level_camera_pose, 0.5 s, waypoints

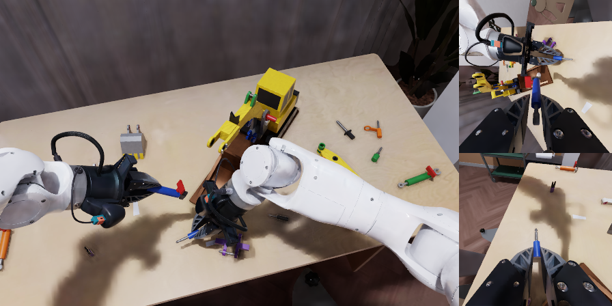R -69 765 279, -59 77 -25, -39 -1 92, 11. L -159 636 324, 61 71 34, -58 70 -41, 16. Camera 819, 0 84 54, 100 0 0
R483691320441577475461499592011 L460659331561571534442570459016

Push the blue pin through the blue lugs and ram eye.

R507677337432572486497516599000 L475658343559557557426566509000
